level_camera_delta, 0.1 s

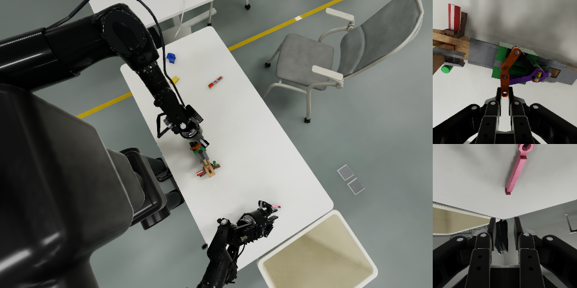R 241 764 -115, 77 62 12, -3 -16 99, 25. L -65 737 193, 20 98 -2, -67 15 72, 12. Camera 846, 0 97 23, 100 0 0

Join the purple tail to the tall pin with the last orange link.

R500500500500500500501 L499502500500491501488
